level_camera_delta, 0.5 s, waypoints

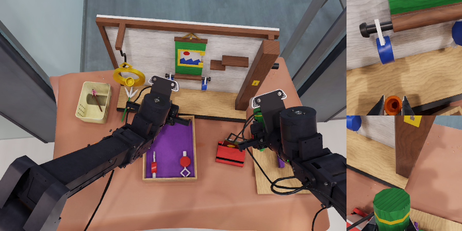R 208 662 241, -15 74 66, 95 -7 29, 26. L -25 732 327, 24 65 72, 94 1 -33, 16. Camera 813, -1 93 37, 100 1 0

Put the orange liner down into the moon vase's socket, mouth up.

R500500500500500500474 L432420481527481493484
